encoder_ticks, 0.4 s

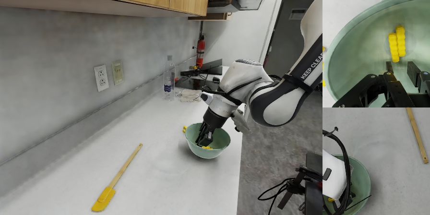R joints -29 24 28 -138 -29 175 -2, 557 65 36, 27 13 -95, -46 89 -1, 28. Camera 362 540 456, 56 -68 -47, -77 -64 1
1721,2322,2372,483,1717,4034,2020,28

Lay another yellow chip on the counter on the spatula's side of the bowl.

1744,2321,2350,486,1705,4042,2046,29
